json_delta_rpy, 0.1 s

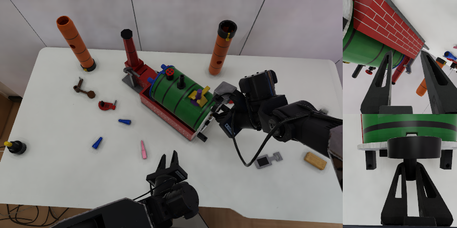R 391 -123 136, 32 42 -85, 77 -63 -2, 15. L 287 22 66, 88 -7 -46, -22 81 -54, 36. Camera 146 11 729, 39 1 -92, 4 -100 0

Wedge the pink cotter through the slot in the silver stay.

{"right": {"grip": 0.00}, "left": {"position": {"x": -2.5, "y": 6.9, "z": -0.2}, "rotation": {"roll": 2.8, "pitch": 2.5, "yaw": -1.1}, "grip": 0.38}}
